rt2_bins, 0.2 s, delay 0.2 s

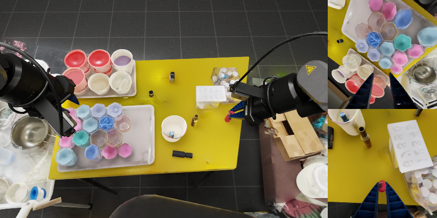R 467 -163 54, 0 50 -87, 100 0 0, 13. L 350 302 164, 20 -17 -97, -74 62 -26, 31. Camera 137 0 716, 42 8 -91, 19 -98 0

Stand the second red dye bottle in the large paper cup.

0 128 128 129 128 128 128 248 128 128 128 128 128 128 176
